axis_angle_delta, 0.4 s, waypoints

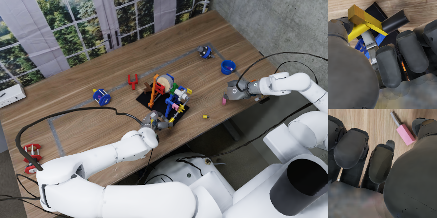R 340 -358 99, 38 -50 -78, -75 -65 6, 34, tips -60 -132 236, -58 -176 237, -24 -130 145, -1 -129 144, 15 -131 138. L 383 0 103, -30 -61 -73, 87 14 -47, 15, tips -52 156 219, -53 180 219, -26 152 124, -7 162 127, 13 158 114. Camera -15 290 1093, 42 -27 -87, -54 -84 0

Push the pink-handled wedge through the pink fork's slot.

right position: 1.2 3.1 -5.9; rotation: -0.30 -0.75 0.58 8.7; gripper: 3.6; thumb: 0.0 0.0 0.0; index: 0.0 0.0 0.0; ring: 0.0 0.0 0.0; little: 0.0 0.0 0.0
left position: 0.0 0.0 0.0; gripper: 0.0; thumb: 0.0 0.0 0.0; index: 0.0 0.0 0.0
